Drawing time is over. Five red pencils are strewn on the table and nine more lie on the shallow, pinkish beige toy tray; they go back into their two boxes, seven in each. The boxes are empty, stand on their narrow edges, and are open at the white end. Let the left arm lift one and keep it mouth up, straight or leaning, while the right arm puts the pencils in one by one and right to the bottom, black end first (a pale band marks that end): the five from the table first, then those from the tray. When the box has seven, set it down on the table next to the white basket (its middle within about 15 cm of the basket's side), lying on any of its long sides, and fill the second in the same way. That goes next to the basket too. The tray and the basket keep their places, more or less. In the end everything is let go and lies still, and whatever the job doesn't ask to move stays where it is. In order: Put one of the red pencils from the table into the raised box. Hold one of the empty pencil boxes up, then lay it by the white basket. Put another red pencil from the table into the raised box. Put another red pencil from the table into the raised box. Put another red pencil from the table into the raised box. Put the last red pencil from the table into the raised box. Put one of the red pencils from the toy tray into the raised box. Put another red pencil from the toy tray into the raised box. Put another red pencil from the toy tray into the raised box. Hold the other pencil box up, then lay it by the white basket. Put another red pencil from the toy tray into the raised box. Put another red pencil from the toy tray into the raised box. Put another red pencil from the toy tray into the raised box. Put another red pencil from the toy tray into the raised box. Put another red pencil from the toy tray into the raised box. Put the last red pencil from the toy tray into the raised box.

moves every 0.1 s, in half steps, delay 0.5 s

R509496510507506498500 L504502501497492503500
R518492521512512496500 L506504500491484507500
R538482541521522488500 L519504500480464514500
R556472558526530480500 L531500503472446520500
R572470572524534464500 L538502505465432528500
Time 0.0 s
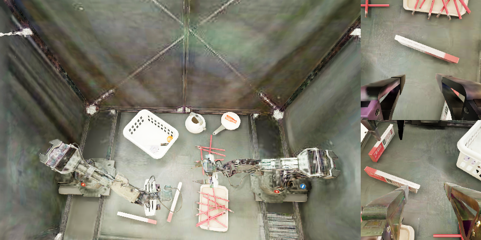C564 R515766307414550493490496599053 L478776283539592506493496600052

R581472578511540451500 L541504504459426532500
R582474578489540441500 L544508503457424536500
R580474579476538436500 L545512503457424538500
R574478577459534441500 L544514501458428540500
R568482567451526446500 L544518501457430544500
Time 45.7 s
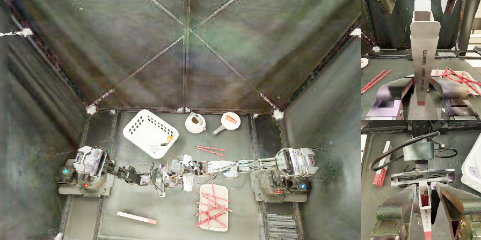C564 R488752302424565499501503600029 L506774303600505501499500600016

R535458504494504500500
R550446507490510499500
R564462523472528494500
R574488531458542492500
R579518545446558489508
R582538550439568487508
R583548553434574487508
R583554553434576487500
R584554551436580490505
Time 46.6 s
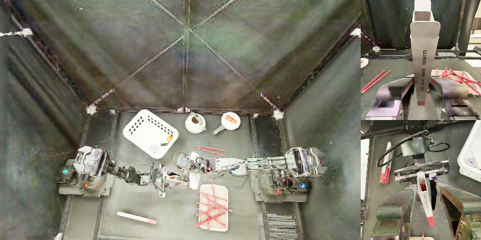C564 R497745304425566500512514598029 L506774303600505501499500600016

R582556550438582490500
R580558550442582490505
R580558550442582490500
R579560547446582491500
R577562547448582492500
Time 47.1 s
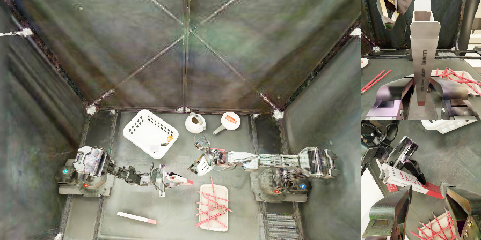C564 R514753315432574505562552559041 L506774303600505501499500600016

R576562544450584493500
R576564544450586491500
R576566542452586491500
R576566542452588491500
R574568541452590491505
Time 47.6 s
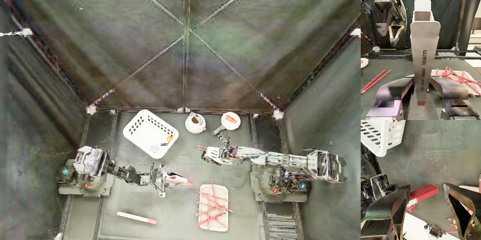C564 R530764326442581512578559480046 L506774303600505501499500600016

R574568541455592490505
R574572537455590488500
R573574534456588486500
R560576523462570482500
R546576514467552480500
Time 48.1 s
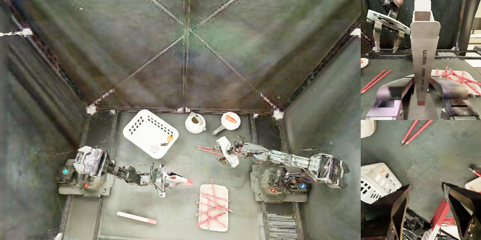C564 R546777337454588516541536416047 L506774303600505501499500600016

R529564502477528481500
R518548498485512484500
R508526496491502490500
R503512497496500494500
R503506497
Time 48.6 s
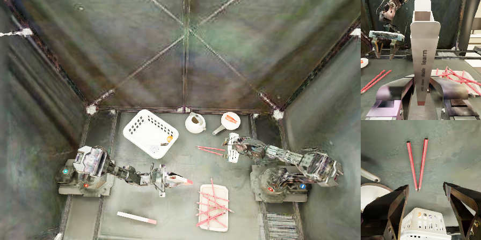C564 R559790346470595513480507402051 L506774303600505501499500600016

R503504497
R503504497
R501504496
R503504497
hold
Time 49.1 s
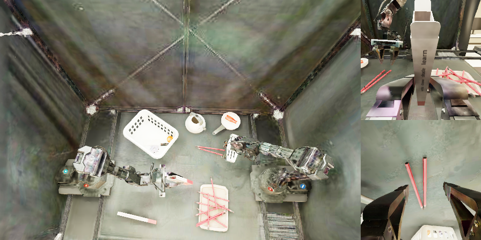C564 R562797346478597507471501404051 L506774303600505501499500600016

hold
hold
R498506499500500500477
R501512498500500500477
R501510498500500500487
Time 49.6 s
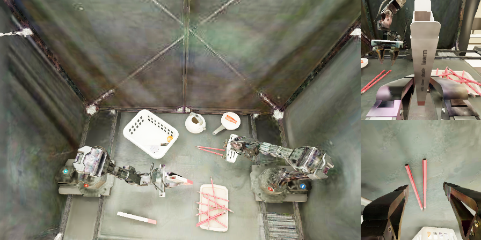C564 R562798346479598507471500404051 L506774303600505501499500600016

R503514497
R506518496
R506516494
R507518492
R509520493
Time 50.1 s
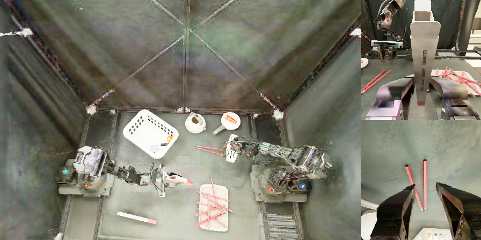C564 R562799346479598507471501404029 L506774303600505501499500600016

R507518492
R509518493
R509520493
R507518492
R509518493
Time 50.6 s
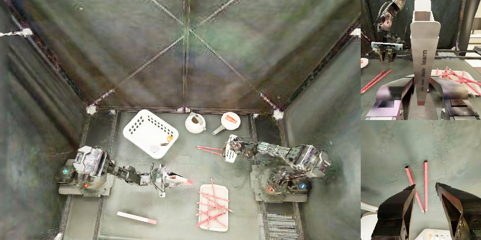C564 R562801347479597507470501404028 L506774303600505501499500600016

R509520493
R507522492
R507522492
R507522492
R507522492
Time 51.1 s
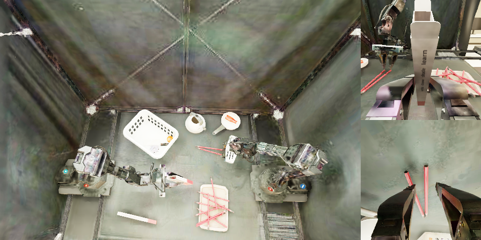C564 R562804346479597507470501404028 L506774303600505501499500600016

R510518491
R510516489
R512516490
R513516488
R500500500500500500500
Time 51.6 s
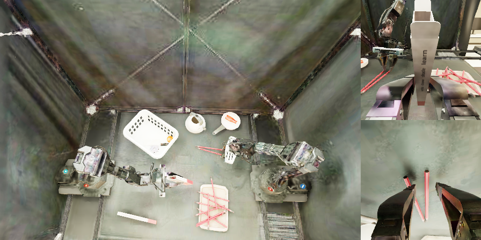C564 R562807346479597507470501405028 L506774303600505501499500600016

R500500500
R503502499
hold
R503506497500500500472
R506508496500500500472
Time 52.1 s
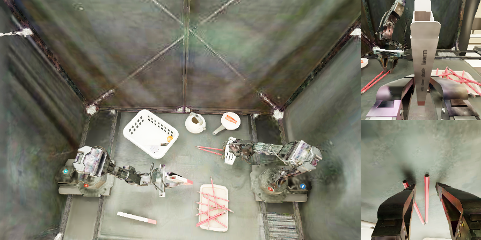C564 R562809346478597507470501404028 L506774303600505501499500600016

R506508494500498500486
R509508493
R511508493
R511508493
R511508493
R511508493
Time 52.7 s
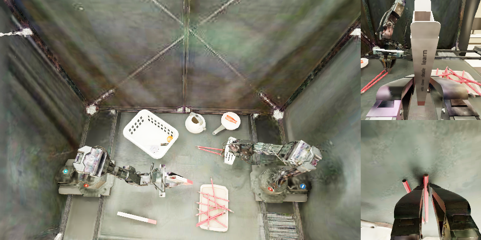C564 R561809346478597508470501405003 L506774303600505501499500600016

R510506495
R511506493
R511508493
R511508493
R511496493
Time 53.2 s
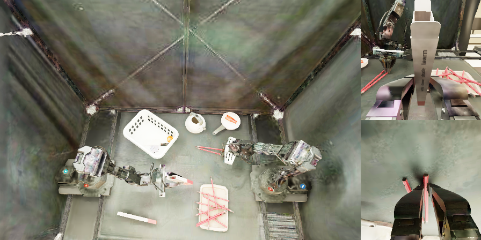C564 R561809347477597508471501404003 L506774303600505501499500600016

R511484493
R501458490503486499498
R488434492508472501498
R466418488518444504498
R447412481525420507498
R437412473531406507498
R434414472533400508498
R432414471536398506498
R430412471538400507498
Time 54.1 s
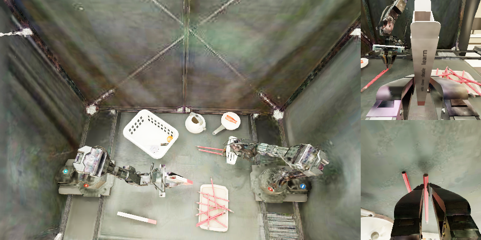C564 R561802345477597507482503402003 L506774303600505501499500600016

R427410472538400507498
R427410472540400508498
R429410473540404506498
R429408473542406507498
R430408471544406507498
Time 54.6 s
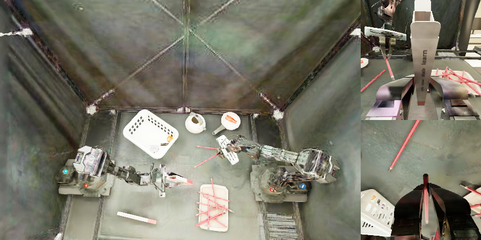C564 R549785339468594508552525418003 L506774303600505501499500600016

R430410471542408507498
R428410470544410507498
R425406471544412507498
R415400463543420511498
R410394461541426515498
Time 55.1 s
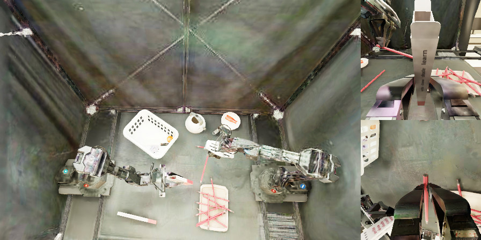C564 R534768332459591507590541487003 L506774303600505501499500600016

R398386453539432520498
R392382451536438524498
R389378448536444525498
R389376448535446527498
R390372446536448530498
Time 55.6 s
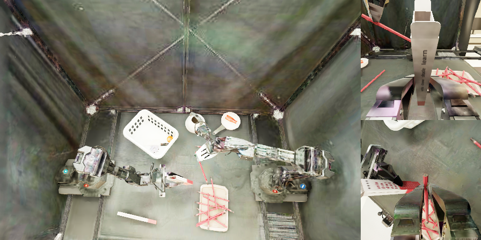C564 R518750326452588505572536559003 L506774303600505501499500600016

R390372446535452532498
R405392445532460530498
R420410446528466529498
R446448449519476524498
R466476452511486517498
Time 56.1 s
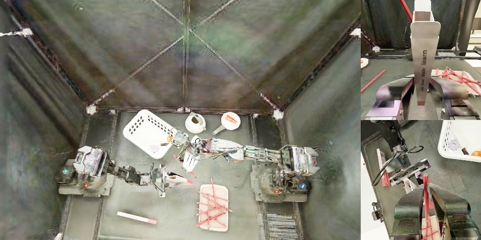C564 R495728316438579502531522592003 L506774303600505501499500600016

R485488465506494513498
R495496473503496510498
R501492485500498506498
R505482493500500506498
R506476494500500506498
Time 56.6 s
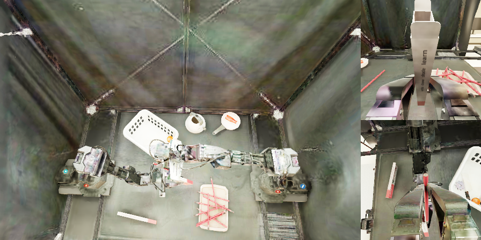C564 R477715305427568499503505600003 L506774303600505501499500600016

R505474493497500508498
R506474494497500508498
R506472494497500508498
R506474494500500506498
R504480495
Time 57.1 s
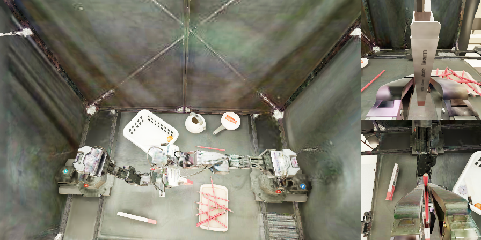C564 R475718302426567499501502600003 L506774303600505501499500600016

R503488499
R502492501
hold
hold
hold
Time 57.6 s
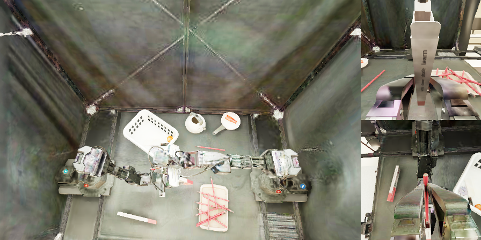C564 R475716301424565499501503600003 L506774303600505501499500600016

hold
hold
R500502500
R500506500
R502514501
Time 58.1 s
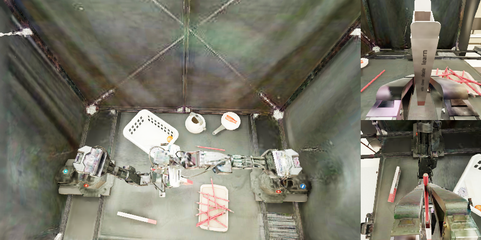C564 R475715301423564499501503600003 L506774303600505501499500600016

R504518499
R509522499
R513524500
R517530500
R522536499
R527556501
R530574498
R532592499
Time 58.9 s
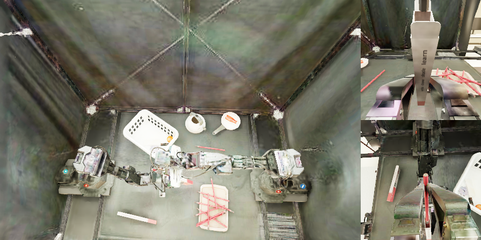C564 R476718301423564499501503600003 L506774303600505501499500600016

R532602499
R531606496
R531602496
R524580498
R518558498503498499499
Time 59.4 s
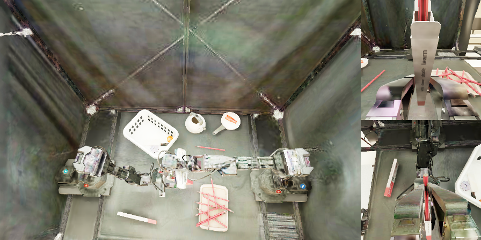C564 R482729301423564499501503600003 L506774303600505501499500600016

R509534499503498499529
R503518497501500498529
R501510498501500498520
R503510499
R502510501
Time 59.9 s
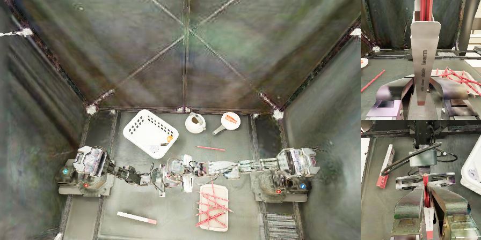C564 R488748301423564499501502600003 L506774303600505501499500600016

R500508500
R500506500
R500506500
R500506500
R500506500
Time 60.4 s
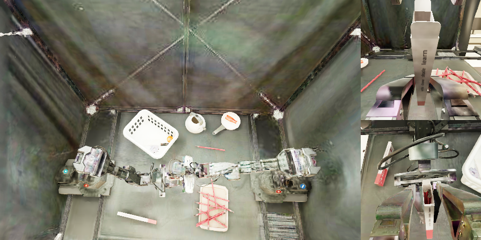C564 R489750300423564499500502600030 L506774303600505501499500600016

R500506500
hold
hold
R500504500
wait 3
R506490500
R513480500
R532462505494504500500
R548442509491508501500
R563458525476526496500
R571482540463540491500
R576514561449558488507
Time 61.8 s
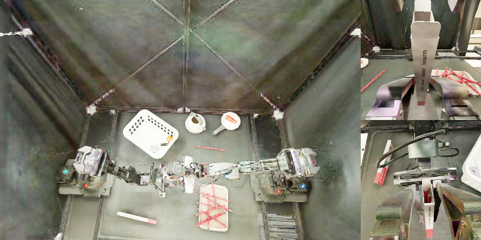C564 R490751300424565499500502600030 L506774303600505501499500600016

R579536571441568487507
R581548576439576487507
R582550574439578487500
R583552572440580489506
R581556571442584490500
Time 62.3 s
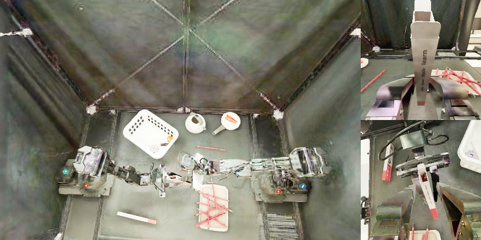C564 R501745303427568500518518597032 L506774303600505501499500600016

R579556571444584491505
R578556568446584491500
R576558566448584492500
R575558563450584493500
R574560560452584491500
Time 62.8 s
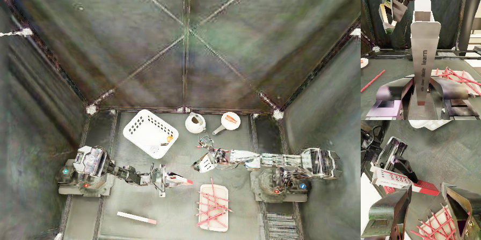C564 R518756318436576507568553551043 L506774303600505501499500600016

R572560560452586491500
R573562558454586492500
R573562558454588492500
R575566559455592490505
R573566556455592490505
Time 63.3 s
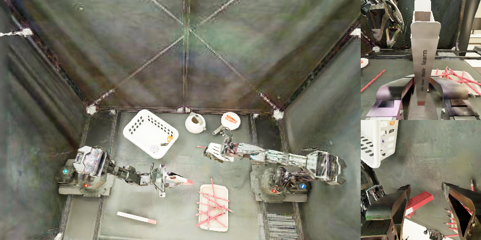C564 R534768332447584513580555474046 L506774303600505501499500600016

R573570552455590488500
R568570548457586489500
R555570537463568485500
R544570526467550484500
R526558511478528486500
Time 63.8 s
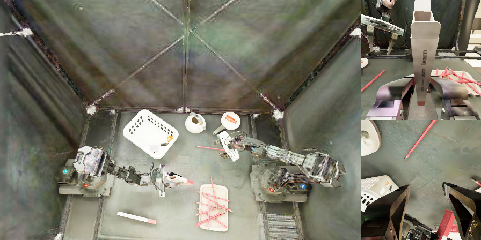C564 R549780345460591515540531414050 L506774303600505501499500600016

R512540508484514490500
R502520505491504495500
R502508505
R502502505
R504500506
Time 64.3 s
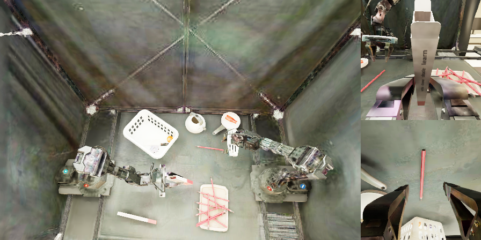C564 R561794353475597507490504401051 L506774303600505501499500600016

R504500506
R502500505
hold
hold
hold
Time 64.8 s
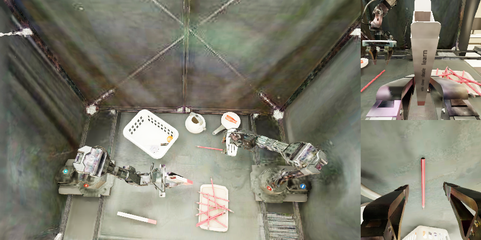C564 R561798353478598503487500401051 L506774303600505501499500600016

hold
hold
hold
R503506499500500500477
R501512498500500500477
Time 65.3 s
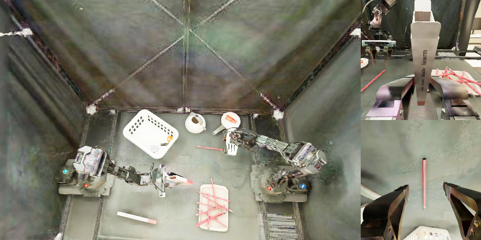C564 R562798354478598502486499401051 L506774303600505501499500600016

R503512499500502500487
R504516495
R506520494
R507518492
R509518493
R509520493
R509518493
